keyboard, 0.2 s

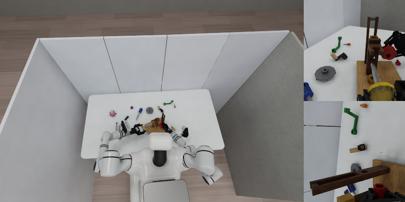R 104 1274 463, -49 49 72, 21 87 -45, 20. L -65 1274 434, 76 51 40, 46 0 -89, 55. Camera 1356, 1 88 48, 100 -1 0

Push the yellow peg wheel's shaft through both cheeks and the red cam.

R> x20 L> d6 w2 i1 e1 x42
